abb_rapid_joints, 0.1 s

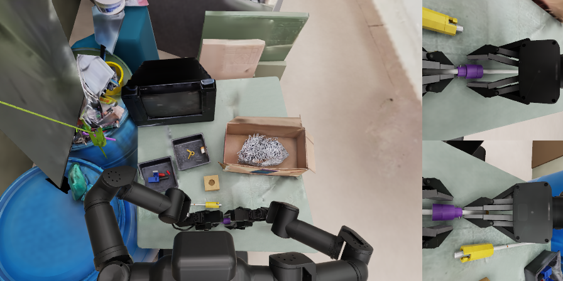R joints -23 -68 70 -124 -16 17 32, 219 -106 21, -6 67 -74, 100 9 0, 41. L joints 98 152 50 -122 72 22 22, 213 -50 20, 5 -58 -81, -100 -8 0, 8. Camera 76 -7 1314, 38 -1 -92, 2 -100 2
T_ROB_R: MoveAbsJ [-23.4,-67.5,69.6,-124.1,-16.4,17.5,32.1], vmax, fine, tool0;
T_ROB_R: g_MoveTo 40.6;
T_ROB_L: MoveAbsJ [98.2,151.9,50.0,-122.3,72.1,21.5,22.3], vmax, fine, tool0;
T_ROB_L: g_MoveTo 7.9;

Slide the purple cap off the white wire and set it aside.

T_ROB_R: MoveAbsJ [-23.0,-66.9,69.7,-123.5,-16.3,16.7,31.8], vmax, fine, tool0;
T_ROB_R: g_MoveTo 42.1;
T_ROB_L: g_MoveTo 0.0;
